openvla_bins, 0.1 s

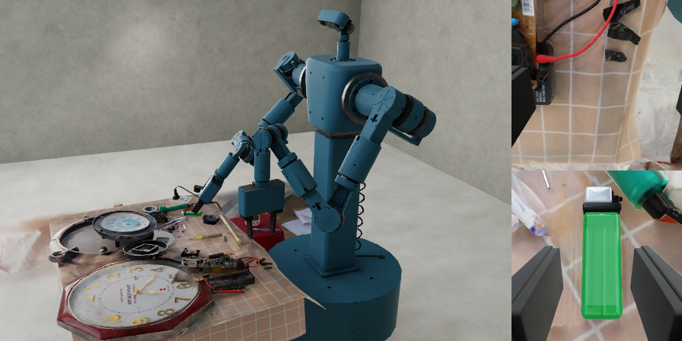R -229 145 2040, -58 75 32, 8 -33 94, 34. L 17 188 1632, -1 94 35, 87 -17 47, 72. Camera 867, 0 -94 -34

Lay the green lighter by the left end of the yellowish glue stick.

128 129 128 128 128 128 117 128 128 128 128 128 128 253
